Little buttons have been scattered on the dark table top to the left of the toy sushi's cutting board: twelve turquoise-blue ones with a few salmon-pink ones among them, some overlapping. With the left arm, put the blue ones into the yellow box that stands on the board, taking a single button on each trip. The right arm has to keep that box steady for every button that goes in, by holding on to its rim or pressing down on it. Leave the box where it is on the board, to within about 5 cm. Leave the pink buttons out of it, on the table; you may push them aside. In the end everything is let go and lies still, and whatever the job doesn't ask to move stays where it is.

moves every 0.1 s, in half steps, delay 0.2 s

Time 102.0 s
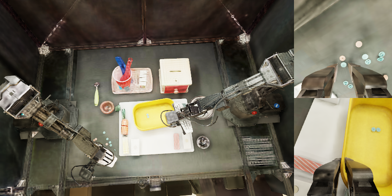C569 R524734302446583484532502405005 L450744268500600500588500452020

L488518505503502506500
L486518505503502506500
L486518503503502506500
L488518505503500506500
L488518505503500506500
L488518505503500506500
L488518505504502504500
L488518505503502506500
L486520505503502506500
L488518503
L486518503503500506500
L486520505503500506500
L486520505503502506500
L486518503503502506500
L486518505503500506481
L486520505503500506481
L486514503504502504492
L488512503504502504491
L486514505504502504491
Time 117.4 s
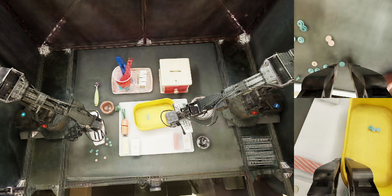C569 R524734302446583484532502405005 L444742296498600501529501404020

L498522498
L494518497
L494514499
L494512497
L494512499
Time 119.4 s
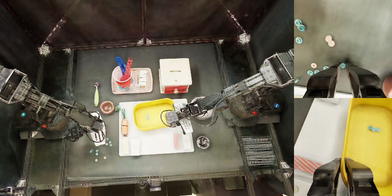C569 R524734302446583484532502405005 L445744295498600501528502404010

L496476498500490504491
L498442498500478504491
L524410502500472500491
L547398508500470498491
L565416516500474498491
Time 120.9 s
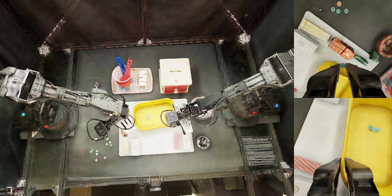C569 R524734302446583484532502405005 L478722304497600501566503425010

L586504526500478500491
L580520523500478498491
L573534520500478498491
L565540518500480498491
L547528514500486498491
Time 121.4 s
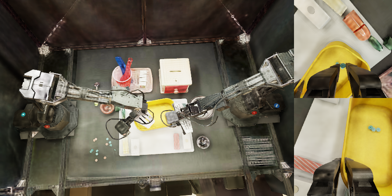C569 R524734302446583484532502405005 L494727309496600501577504436010

L529528509500488496491
L520530506500488496491
L516532503500490496491
L512528505500492498491
L506526505500492500491
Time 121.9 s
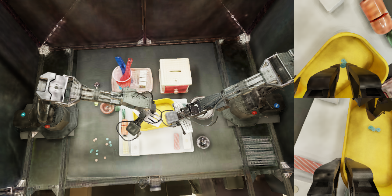C569 R524734302446583484532502405005 L499733310497600501582503442010

L504522502500492500491
L504520504500494500491
L504518504
L502518502500494500491
L502518502500494500491
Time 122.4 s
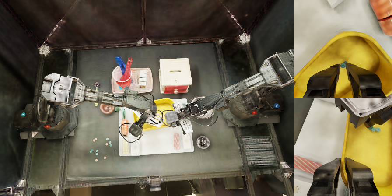C569 R524734302446583484532502405005 L500737310497600501583503445010

L502512504
L500506504
L502502504
L502500504
hold
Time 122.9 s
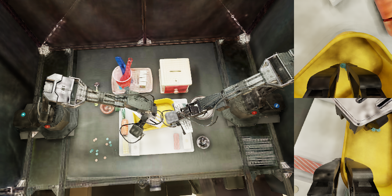C569 R524734302446583484532502405005 L500740311497600501585503447010

L500502504
hold
L502500504
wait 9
L500498498500500500514
L500500500500500500511
L500500500500500500507
hold
hold
hold
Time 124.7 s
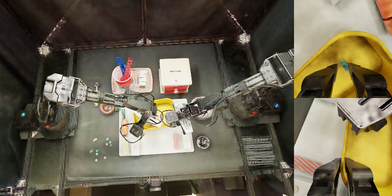C569 R524734302446583484532502405005 L500740311497600501585503447020

L496460498500488500500
L491422493500476500500
L464398479500470498500
L439390465501468494500
L422424453501474494500
L418462451500482498500
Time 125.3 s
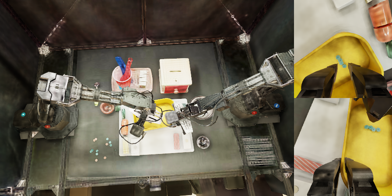C569 R524734302446583484532502405005 L495727310496600501594504465020

L420484455500484498500
L442490469500488498500
L444492469500488498500
L433496466500486500500
L423494459500484498500
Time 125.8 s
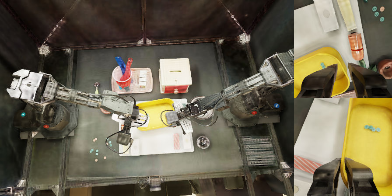C569 R524734302446583484532502405005 L480722302497600501598503480020

L443496467500490498500
L442502469498490498500
L434510468500486500500
L423512461500482500500
L443510467500490500500
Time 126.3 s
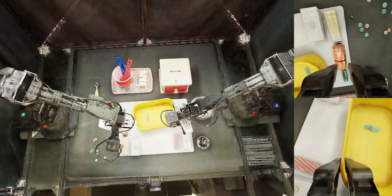C569 R524734302446583484532502405005 L464723295497600501600503495020

L448524473500490500500
L448542475500484500500
L442550471500484500500
L454540476500490500500
L471540485500492500500
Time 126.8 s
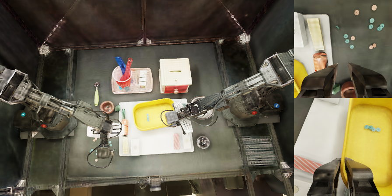C569 R524734302446583484532502405005 L453729289497600502600502508020

L483542492500492500500
L488544495500492500500
L488542495500494502500
L490536495500496502500
L488532495500496504500
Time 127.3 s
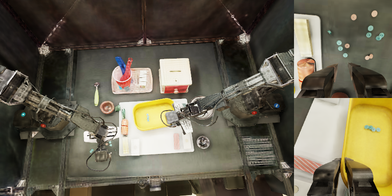C569 R524734302446583484532502405005 L451737288499600501599501515020

L488528495
L488526495502498502500
L488526495
L488526497502498504500
L490522497
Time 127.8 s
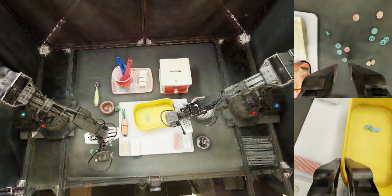C569 R524734302446583484532502405005 L450740288499600501598501518020

L490516497
L490510499
L490508499
L492508499
L492508497
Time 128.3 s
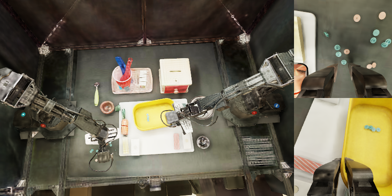C569 R524734302446583484532502405005 L450742288499600501598501520020

L490508499
L490508499
L490508499
L490508499
L492508497
L494508497
L496504498
L496504498
L498504498
L498504500
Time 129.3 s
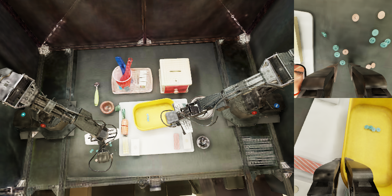C569 R524734302446583484532502405005 L449743287498600501598502519020

hold
L496502500
hold
L496502498
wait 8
L504502500
L506502499
L506508499
L506510499
L506508499
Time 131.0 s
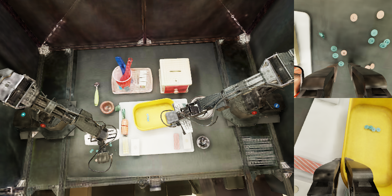C569 R524734302446583484532502405005 L449744288497600501598503519020

L506504499
L506504499
L504506500
L504506498
L504506500
L504504498
L504504498
L504506500
L506504501
L504506498
L506504499
L504506500
L504506500
L506504499
L506504499500500498482
L506504499500500498482
L500504500500500500492
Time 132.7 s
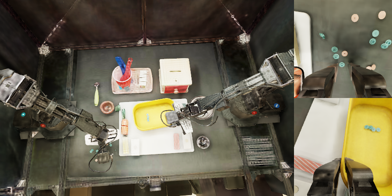C569 R524734302446583484532502405005 L449744287498600501598502519010

L500506500500500502491
L500506500500500502491
L500504500
hold
L500504500
L500506500
L500504500
L500504498
L502504498
L500504500
L500504500
hold
L500504500
L500504500
hold
L500506500
L498506500
L500504500
L502470500500504500491
L504434500500508500491
L527404512498512498491
L550390520496512496491
L563410534498508496491
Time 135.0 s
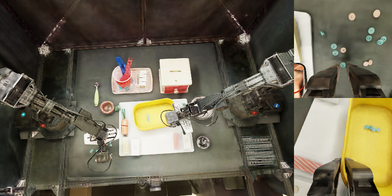C569 R524734302446583484532502405005 L450735288496600502599504513010

L571428542498506496491
L567444540498506496491
L568464544498506498491
L574476549498506498491
L572482548500506498491
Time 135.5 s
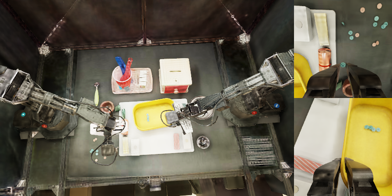C569 R524734302446583484532502405005 L463723296496600501600504506010

L576486549500504496491
L576490549498506496491
L574490549498506496491
L574492553500506498491
L576494553500506498491
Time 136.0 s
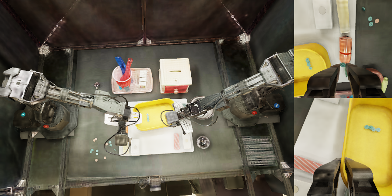C569 R524734302446583484532502405005 L478723306496600501600504500010

L574494551498506496491
L568510548498506496491
L560524545500506496491
L553532539500506496491
L540516528501504494491
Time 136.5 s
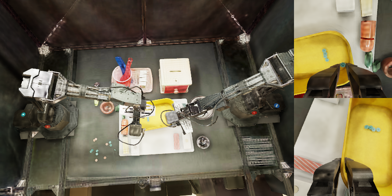C569 R524734302446583484532502405005 L490727314495600501600505495010

L526516520
L519518516498502496491
L517520514498504496491
L513516513
L509510511
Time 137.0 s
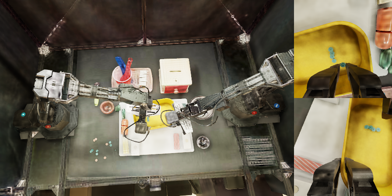C569 R524734302446583484532502405005 L495735317496600501600504491010

L507508513500502496491
L505508510
L505508510
L505510512
L503506512
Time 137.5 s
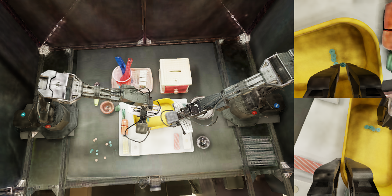C569 R524734302446583484532502405005 L495738317497600501599503490010

L503500510
L503494510
L503492512
L503490510
L501490508
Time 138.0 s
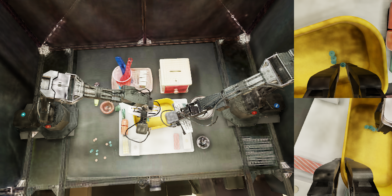C569 R524734302446583484532502405005 L495741317496600501599504490011

L503490510
L503490510
L503490510
L503490510
L503490510
L503490510
L503490510
L503490510
L503490510
L503490510
L505488510
L503490510500500498514
L503490512500500498511
L503490512500500498507
L503490510
L505488510
L503490510
L499450506500496498500
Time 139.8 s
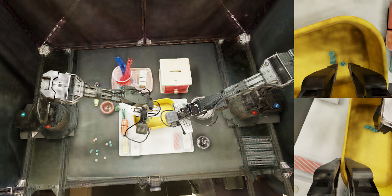C569 R524734302446583484532502405005 L495741317495600501599505490020

L494412501500492498500
L476388480501490494500
L457382458501490490500
L445416445501492492500
L439450441499494494500
L438472446498494496500
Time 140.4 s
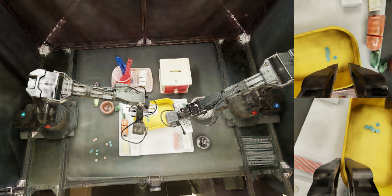C569 R524734302446583484532502405005 L488726311496600501600504497020

L461478466499496494500
L461480466501496494500
L453482460501494494500
L442482449498494496500
L461484464
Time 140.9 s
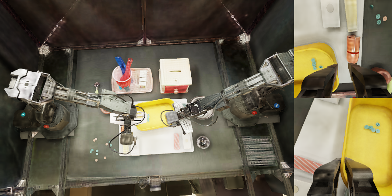C569 R524734302446583484532502405005 L476724302496600501600504502020

L463484467498496496500
L453484460499494494500
L442486447499496494500
L461486463
L463488465498496496500
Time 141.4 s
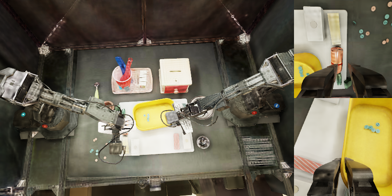C569 R524734302446583484532502405005 L464723291497600501600503505020

L453488460498492496500
L440488449498494496500
L459490462
L461498464498498498500
L455504460498494498500
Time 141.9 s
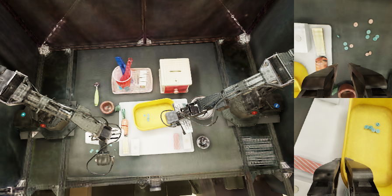C569 R524734302446583484532502405005 L454723282497600501600503508020

L444508449498494498500
L461504463
L469518469498496496500
L464534471498494496500
L461542466498494496500
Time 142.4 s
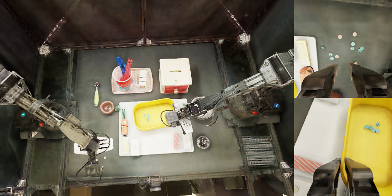C569 R524734302446583484532502405005 L444727274497600501599502514020

L472530474
L487532487
L494538495500498500500
L498538498
L498532498500496500500
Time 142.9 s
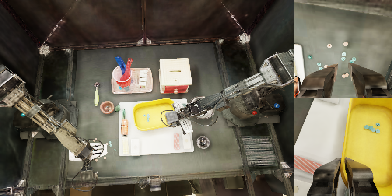C569 R524734302446583484532502405005 L439735270499600500599501516020

L498526498
L500522498
L500518498
L500516498
L500516498500498500500
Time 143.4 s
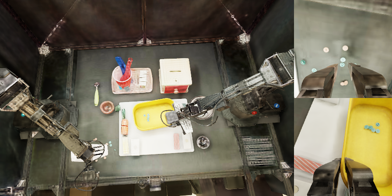C569 R524734302446583484532502405005 L438740270499600501598501518020

L498516498
L498510498
L500504500
hold
hold
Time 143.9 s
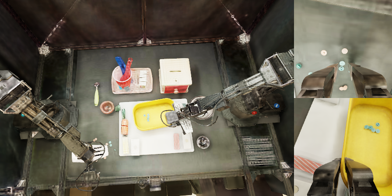C569 R524734302446583484532502405005 L438743269498600501598501518020

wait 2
L506502499
L510504499
L510508499
L510510499
L508506497
L508502497
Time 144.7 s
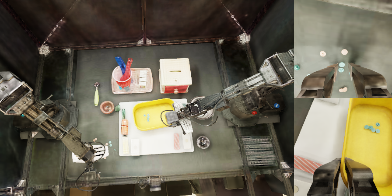C569 R524734302446583484532502405005 L438744269498600501598502518020

L508502499
L508504499
L508504499
L508504499
L508504499
L508502497
L508502497
L508502497
L508504499
L508504499
L508504499
L506504499
L508504499498498498481
L508504499498498498481
L504500498498500500492
L504498500500500500492
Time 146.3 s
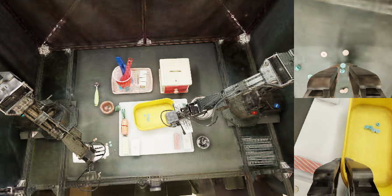C569 R524734302446583484532502405005 L438744269498600501598501519010

L504500500500500500492
L504500500
L504500500
hold
L504500498
L506500499
L504500500
L504500500
hold
L504500500
L504500498
hold
L504500498
hold
L506464499498510498492
L508430501500518500492
L529398513498524498492
L550384526496524498492
L563406542496520496492
L566430546498516496492
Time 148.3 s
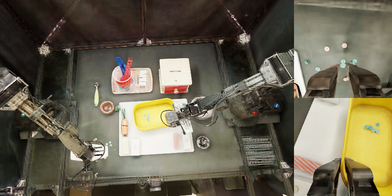C569 R524734302446583484532502405005 L442730273497600501600503503010

L566446546498514496492
L546462530498510498492
L549474532498510498492
L559484539498512498492
L570488550498514498492
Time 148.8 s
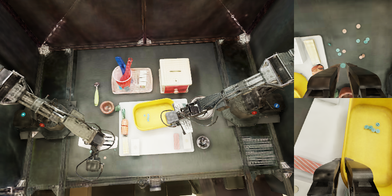C569 R524734302446583484532502405005 L452722280497600501600503492010

L553490537498508498492
L553490535500508498492
L557494539500514498492
L568492552500516498492
L551492541500508498492
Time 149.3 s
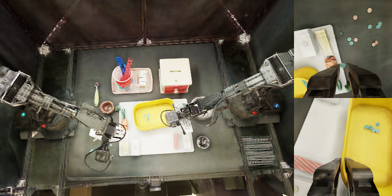C569 R524734302446583484532502405005 L465721290497600501598503480010

L551492541500508498492
L558492543498514498492
L570492552498514498492
L551490543500508498492
L551490539500508498492
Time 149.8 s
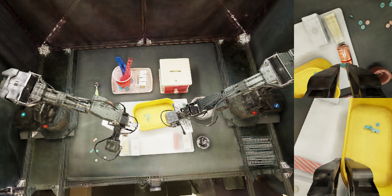C569 R524734302446583484532502405005 L476722299497600501596503471010

L559490541500514498492
L568492554500516498492
L550492545498508498492
L545506540498510496492
L551520541500514496492
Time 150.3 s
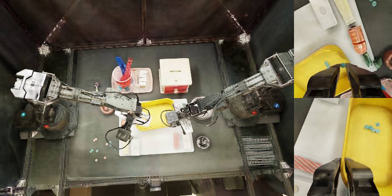C569 R524734302446583484532502405005 L486722307496600501593504463010

L555526541500514496492
L543516534500508496492
L526520522500508496492
L517522514500508496492
L513524511500508496492
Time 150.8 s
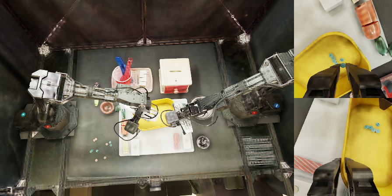C569 R524734302446583484532502405005 L494730314496600501589504454010

L507522511500506498492
L503518512
L505512510500504498492
L503510508
L501510510500504500492
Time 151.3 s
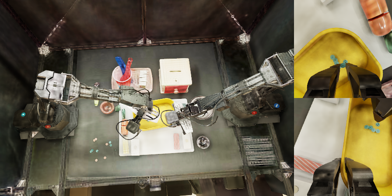C569 R524734302446583484532502405005 L496736314497600501587503450010

L501510508
L501508508500504500492
L501504506
L501496506
L501492508
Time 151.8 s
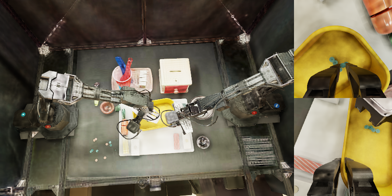C569 R524734302446583484532502405005 L496739315497600501585503448010

L501492506
L501492506
L499490506
L499490508
L501492506
L499492506
L499492506
L499492506
L501490506
L501490506
L501490506
L501490506
L501490506500500498514
L501490506500500498511
L501490506500500498508
L499490506
L501490506
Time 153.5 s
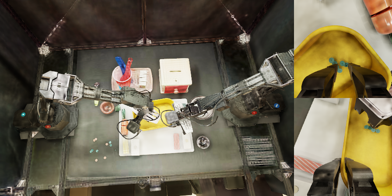C569 R524734302446583484532502405005 L496739315497600501585503448020

L501490508
L494452501500510498500
L492412497500518498500
L470390479498524496500
L453386462499526492500
L436420446499524494500
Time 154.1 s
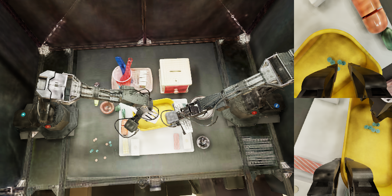C569 R524734302446583484532502405005 L494732315495600501581505441020

L431454442498522496500
L432474448498520496500
L434478450498520496500
L434482450500520496500
L436484450498520496500
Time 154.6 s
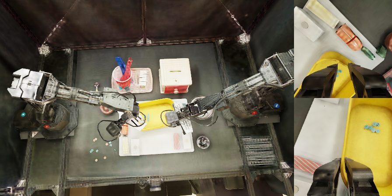C569 R524734302446583484532502405005 L478723302496600501569503428020

L436486450498520496500
L434486450498520496500
L432488450498518496500
L432490450498518498500
L432492452500518498500
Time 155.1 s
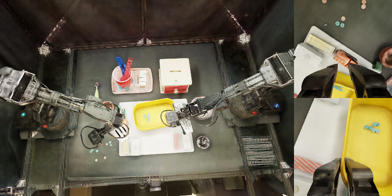C569 R524734302446583484532502405005 L463722291498600501558502418020

L434492452500518498500
L434500452498518498500
L434510454498518498500
L436512456498518498500
L439528459500518498500
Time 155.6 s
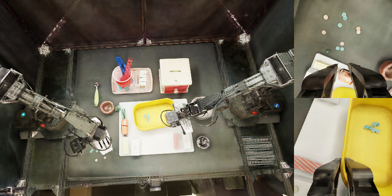C569 R524734302446583484532502405005 L450723282498600501547502412020

L447542463500518500500
L455546468498518500500
L468534481500512500500
L481536490500508500500
L488538497500508500500
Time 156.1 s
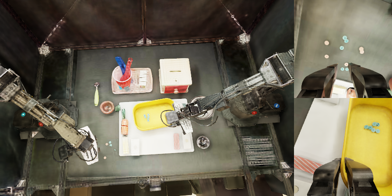C569 R524734302446583484532502405005 L440730274500600500536500407020

L492538499500508500500
L494534499502508502500
L494528497502506502500
L494522499502506502500
L494518499500506500500
